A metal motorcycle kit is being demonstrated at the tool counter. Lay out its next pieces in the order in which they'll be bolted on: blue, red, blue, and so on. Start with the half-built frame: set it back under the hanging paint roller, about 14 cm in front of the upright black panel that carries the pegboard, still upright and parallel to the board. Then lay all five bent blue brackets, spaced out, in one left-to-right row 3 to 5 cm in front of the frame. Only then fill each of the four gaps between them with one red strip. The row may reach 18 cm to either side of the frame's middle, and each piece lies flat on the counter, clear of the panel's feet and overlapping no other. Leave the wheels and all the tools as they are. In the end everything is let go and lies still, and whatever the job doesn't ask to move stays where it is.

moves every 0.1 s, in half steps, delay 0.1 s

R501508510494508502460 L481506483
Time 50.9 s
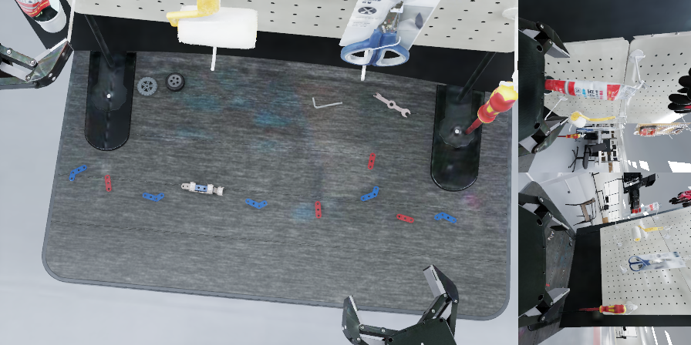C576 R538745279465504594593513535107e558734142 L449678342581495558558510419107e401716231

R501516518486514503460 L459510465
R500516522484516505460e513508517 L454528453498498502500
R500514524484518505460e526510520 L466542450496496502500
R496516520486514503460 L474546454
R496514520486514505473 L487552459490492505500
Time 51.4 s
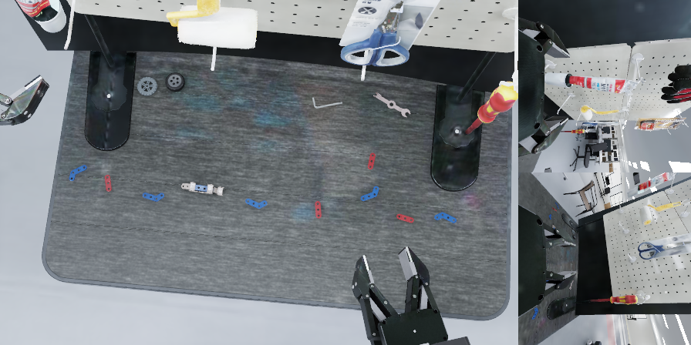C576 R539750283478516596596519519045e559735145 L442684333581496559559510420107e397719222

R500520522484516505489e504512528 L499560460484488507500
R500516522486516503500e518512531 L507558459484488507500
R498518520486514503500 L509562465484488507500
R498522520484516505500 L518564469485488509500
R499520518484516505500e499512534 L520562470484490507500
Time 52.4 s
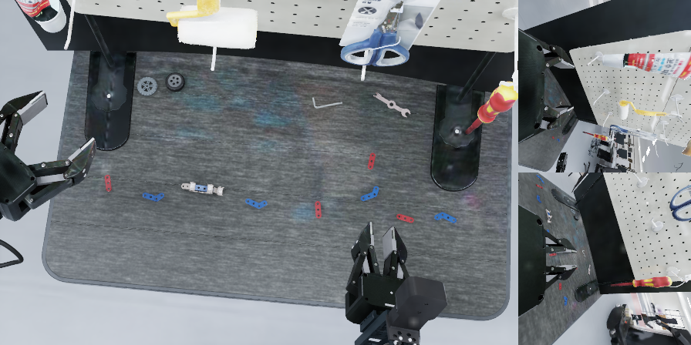C576 R540762292506543590594527481027e553741160 L447714318564523573575499434076e397728201

R499522518484514503500 L533562479484490505500
R497520518486516505500 L533562479484490505500
R499524518484518505500e508508548 L533564481484488507500
R500522520484516503500e514506549 L535562481484490505500
R502522520486514501500 L535562483484490505500
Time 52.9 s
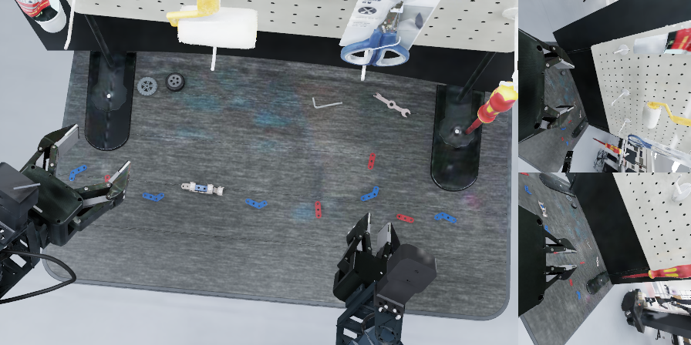C576 R540769296517557581589527462027e552743171 L454730314553537576583496444076e403732198

R499524518484516503500 L533564485484488507500
R499524516484516505500e508502550 L535560487484490505500
R500522520486516505500e512500551 L535558489484490505500
R503526518484518503500 L533562491484488507500
R501524518484516503500 L535560489484490505500
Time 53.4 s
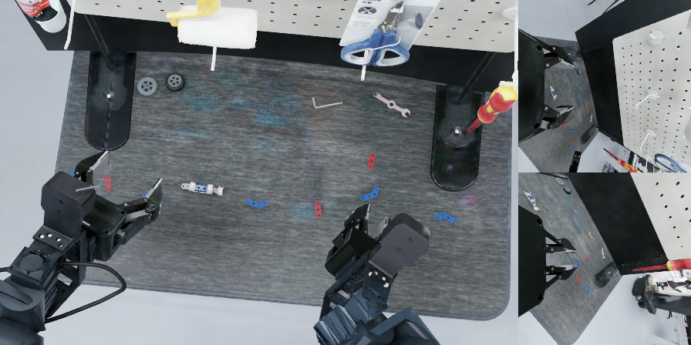C576 R541775300526568568580524445027e553743183 L460747311541551575589494455076e412737198

R497522518484516503500e508494554 L535562491484490505500
R499524518484516503500e512492555 L532566494484488507500
R501524518486514503500 L533562491484490505500
R503524516484516503500 L532562494484490505500e531506512
R501526514482518503500e506486556 L528566498484488507500e529504516
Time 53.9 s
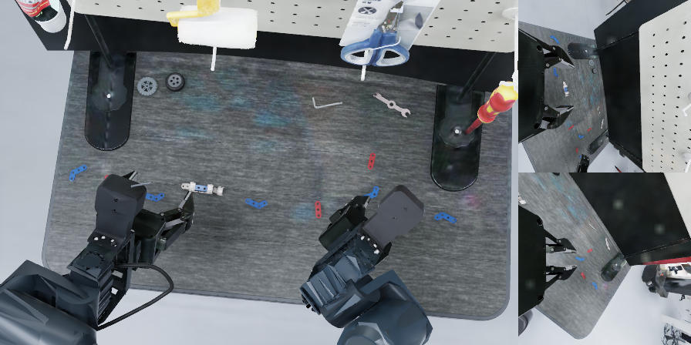C576 R541782303532579553570517431027e554742195 L467763309530564571594495466076e424741200

R501522518484516503500 L526564498484488507500
R503524516484516501500 L528564498484488505500
R501524514484518503500 L524566500484488505500e530500520
R501522514486514503500 L522562500486490505500e516498523
R501512510492508501500 L512538503492494505500
